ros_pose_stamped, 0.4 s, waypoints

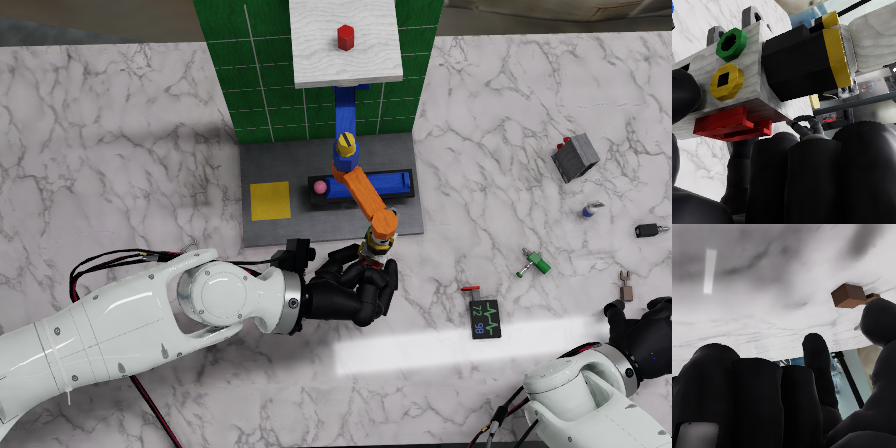R 352 -490 39, 76 -4 -65, 5 100 0, 34, tips -20 -133 199, -7 -172 193, -30 -137 94, -13 -136 82, 2 -128 80. L 405 -81 177, 82 -34 -46, -39 -92 -2, 33, tips -36 144 188, -25 178 183, -29 139 86, -18 136 76, 1 130 70. Camera 165 -24 1124, 29 0 -96, -2 -100 0
right_pose: {position: {x: 0.3523, y: -0.4902, z: 0.0390}, orientation: {x: 0.026, y: 0.907, z: -0.009, w: 0.420}}
right_gripper: {position: 0.0335}
right_thumb: {thumb_x: -0.0196, thumb_y: -0.1334, thumb_z: 0.1994}
right_index: {index_x: -0.0071, index_y: -0.1718, index_z: 0.1929}
right_middle: {middle_x: -0.0297, middle_y: -0.1375, middle_z: 0.0945}
right_ring: {ring_x: -0.0133, ring_y: -0.1362, ring_z: 0.0825}
right_little: {little_x: 0.0019, little_y: -0.1284, little_z: 0.0802}
left_pose: {position: {x: 0.4048, y: -0.0805, z: 0.1770}, orientation: {x: 0.835, y: -0.174, z: 0.512, w: 0.096}}
left_gripper: {position: 0.0333}
left_thumb: {thumb_x: -0.0356, thumb_y: 0.1440, thumb_z: 0.1881}
left_index: {index_x: -0.0248, index_y: 0.1779, index_z: 0.1832}
left_middle: {middle_x: -0.0289, middle_y: 0.1388, middle_z: 0.0855}
left_ring: {ring_x: -0.0179, ring_y: 0.1357, ring_z: 0.0756}
left_little: {little_x: 0.0010, little_y: 0.1302, little_z: 0.0696}

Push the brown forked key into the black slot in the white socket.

right_pose: {position: {x: 0.3520, y: -0.4907, z: 0.0391}, orientation: {x: 0.025, y: 0.907, z: -0.009, w: 0.419}}
right_gripper: {position: 0.0324}
right_thumb: {thumb_x: -0.0196, thumb_y: -0.1332, thumb_z: 0.1995}
right_index: {index_x: -0.0072, index_y: -0.1719, index_z: 0.1930}
left_pose: {position: {x: 0.4052, y: -0.0804, z: 0.1776}, orientation: {x: 0.836, y: -0.171, z: 0.513, w: 0.096}}
left_gripper: {position: 0.0000}
left_thumb: {thumb_x: -0.0359, thumb_y: 0.1443, thumb_z: 0.1880}
left_index: {index_x: -0.0249, index_y: 0.1780, index_z: 0.1832}
